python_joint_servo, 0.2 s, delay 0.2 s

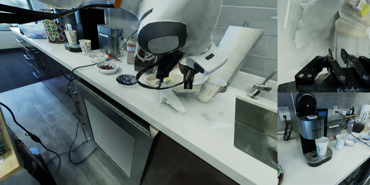R joints -55 61 17 -51 11 136 12, 665 -602 99, 55 -6 -84, 79 38 49, 29. Camera 207 -676 326, 66 47 -58, 63 -77 10
arm.servo_j([-0.962, 1.064, 0.301, -0.896, 0.184, 2.375, 0.209])
arm.gripper.move(0.029)

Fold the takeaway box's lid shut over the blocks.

arm.servo_j([-0.925, 1.187, 0.301, -0.738, 0.163, 2.390, 0.191])
arm.gripper.move(0.012)
